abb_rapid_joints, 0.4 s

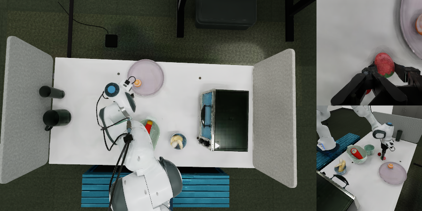R joints 4 44 17 -105 -18 145 18, 587 226 18, 0 0 -100, 24 -97 0, 40. Camera 506 33 1065, 4 -3 -100, 2 -100 3
MoveAbsJ [4.5,43.9,16.8,-104.9,-17.7,145.0,18.2], vmax, fine, tool0;
g_MoveTo 40.2;

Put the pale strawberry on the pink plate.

MoveAbsJ [4.2,42.9,17.0,-105.8,-17.5,144.8,18.1], vmax, fine, tool0;
g_MoveTo 0.3;
